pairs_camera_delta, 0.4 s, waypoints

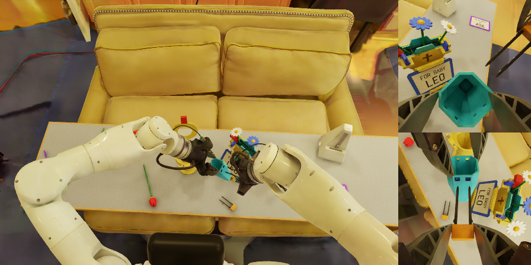R 148 146 967, -17 22 96, 49 -83 27, 24. L 59 120 1044, 69 39 62, 18 73 -66, 62. Camera 1450, -1 -46 -89

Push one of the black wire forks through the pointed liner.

R: position x=-16 y=-5 z=+16 rotation rx=+0.4 ry=-0.6 rz=-1.9 grip=-24 | L: position x=+0 y=+0 z=+0 rotation rx=-0.1 ry=+0.0 rz=+0.0 grip=-41
